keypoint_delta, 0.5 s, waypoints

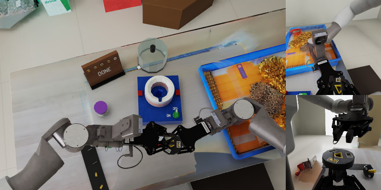R 81 820 143, -89 -1 -45, -45 -1 89, 20. L 78 735 151, 96 28 1, 1 0 -100, 15. Camera 985, 0 93 36, 100 0 0

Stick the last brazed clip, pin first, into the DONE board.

R500499500492501518510502482 L510506501498500482502500490
